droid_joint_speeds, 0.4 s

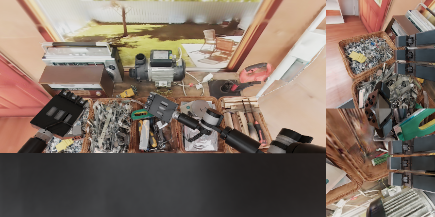R joints 115 -77 -131 -54 -26 -17 11, 434 13 59, 39 -27 -88, -87 -41 -26, 17, tips -111 -69 128, -92 -89 120, -68 -108 122, -47 -128 116. L joints -71 -33 -13 135 -94 88 -68, 281 348 255, -5 38 -92, 94 34 9, 41, tips -112 65 131, -107 111 130, -84 131 131, -61 150 124. Torso joints 109. Base. Head 0 63. Camera 42 0 864, 45 -1 -89, 0 -100 1

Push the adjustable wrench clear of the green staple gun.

[-0.05, 0.08, 0.04, 0.00, 0.01, -0.10, -0.01, 0.86, 0.000, 0.000, 0.000, 0.000, 0.000, 0.000, 0.000, 0.000, 0.000, 0.000, 0.000, 0.000, 0.00, 0.00, 0.00, 0.00, 0.00, 0.00, 0.00, 0.65, 0.000, 0.000, 0.000, 0.000, 0.000, 0.000, 0.000, 0.000, 0.000, 0.000, 0.000, 0.000, 0.000, 0.000, 0.000, 0.000, 0.00, 0.00]
